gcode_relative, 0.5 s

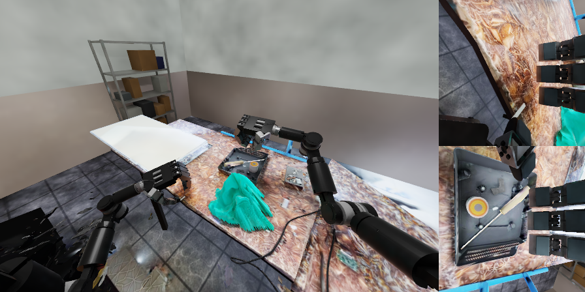R 665 -136 172, 14 -2 -99, -91 -40 -12, 18, tips -113 -70 126, -94 -93 123, -70 -111 123, -47 -128 115. L 492 172 27, 12 -26 -96, 85 -46 23, 41, tips -111 65 131, -108 111 130, -83 130 132, -60 149 124. Base. Camera 34 1 600, 83 -1 -55, 0 -100 0

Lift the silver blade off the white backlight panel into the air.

T1 G91 G1 X0.0 Y0.0 Z0.0 A0.0 B0.0 C0.0 S18.2
T2 G91 G1 X-2.9 Y-0.1 Z-9.9 A-0.3 B0.1 C-0.9 S40.3
